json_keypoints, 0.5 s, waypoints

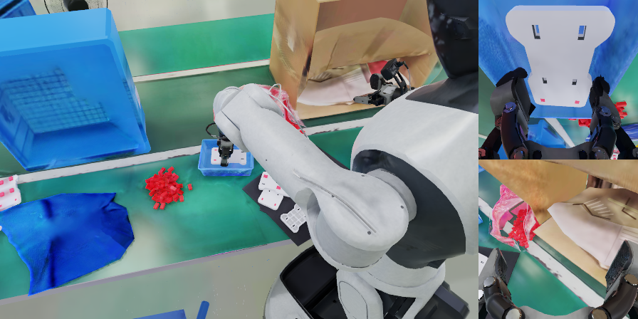R 358 -348 215, 94 24 -24, 25 -97 -1, 120. L 518 126 55, 8 9 -99, -78 63 -1, 71. Camera -57 514 976, 46 -37 -81, -62 -79 0
{"right": {"points": [245.4, -377.1, 244.1, 341.0, -280.4, 215.3, 375.4, -416.3, 214.3]}, "left": {"points": [508.6, 115.5, 174.0, 483.1, 154.5, 54.5, 553.7, 97.7, 55.2]}}

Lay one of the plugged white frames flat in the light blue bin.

{"left": {"points": [508.9, 115.4, 135.6, 491.5, 148.0, 16.3, 545.4, 104.4, 16.7]}}
